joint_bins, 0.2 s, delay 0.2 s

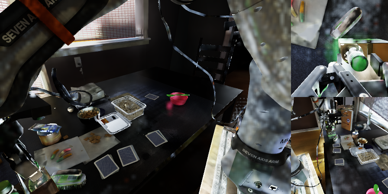R joints 16 35 26 -98 -22 118 -28, 509 380 151, -4 -17 -98, -98 17 1, 52. Camera 130 454 493, 44 -77 -46, -87 -50 0

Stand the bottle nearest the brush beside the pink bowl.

129 128 127 129 127 127 129 35
